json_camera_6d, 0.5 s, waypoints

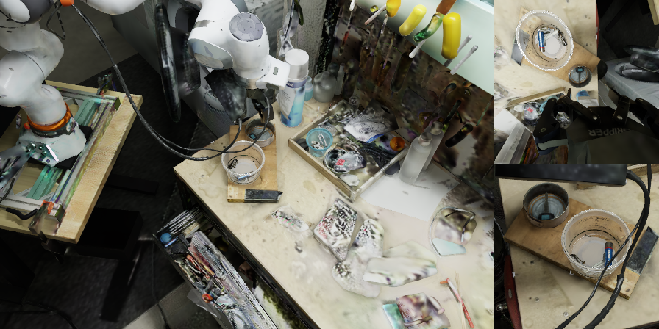R 26 -153 1233, 8 37 92, -49 -79 36, 88. Camera 1068, 0 -58 -82
{"arm": {"position": [0.026, -0.153, 1.233], "rotation": [-0.870, 0.478, -0.117, -0.486, -0.795, 0.364], "gripper": 0.088}}

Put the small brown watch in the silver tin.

{"arm": {"position": [0.031, -0.151, 1.228], "rotation": [-0.878, 0.462, -0.124, -0.473, -0.798, 0.372], "gripper": 0.089}}
